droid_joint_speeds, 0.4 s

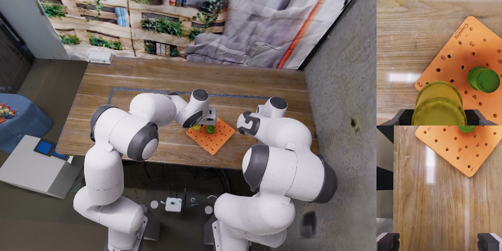R joints -23 0 8 -148 0 148 -59, 429 -361 174, 0 0 -100, 100 -1 0, 76. L joints -17 24 -15 -124 12 146 4, 483 -51 124, 2 1 -100, 0 -100 -1, 45. Camera -104 -27 1222, 47 2 -88, 7 -100 2

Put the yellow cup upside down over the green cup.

[-0.02, 0.00, 0.02, 0.00, 0.00, 0.00, 0.00, 0.00, -0.14, 0.15, 0.01, 0.25, 0.02, -0.10, -0.12, 0.52]
